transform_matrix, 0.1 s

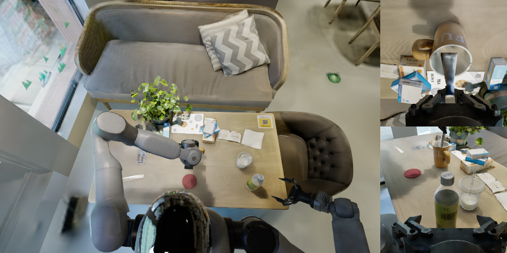R 220 -442 183, 41 70 -58, 87 -50 1, 99. L 466 -3 185, 56 0 -83, 1 100 0, 16. Camera 12 -33 1296, 44 3 -90, 3 -100 -2
right matrix: 0.282 0.866 0.412 0.220 0.504 -0.500 0.705 -0.442 0.816 0.009 -0.577 0.183; gripper: 0.099
left matrix: -0.829 0.006 0.559 0.466 0.006 1.000 -0.003 -0.003 -0.559 0.001 -0.829 0.185; gripper: 0.016

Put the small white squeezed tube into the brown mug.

right matrix: 0.282 0.866 0.414 0.220 0.503 -0.500 0.705 -0.442 0.817 0.009 -0.577 0.184; gripper: 0.100
left matrix: -0.833 0.005 0.553 0.460 0.007 1.000 0.001 -0.001 -0.553 0.005 -0.833 0.160; gripper: 0.014
